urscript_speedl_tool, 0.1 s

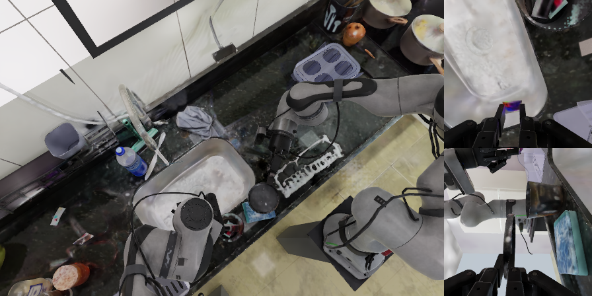R 163 903 182, -31 3 -95, 1 100 3, 10. L -125 914 39, -20 98 -3, 28 3 -96, 21. Camera 1027, 0 95 32, 100 0 0

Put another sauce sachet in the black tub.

speedl(in_tool([0.000, 0.000, 0.000, 0.00, 0.00, 0.00]), a=5) # right
rq_move(255) # right
speedl(in_tool([0.066, 0.024, -0.021, -0.01, 0.08, -0.04]), a=5) # left
rq_move(255) # left
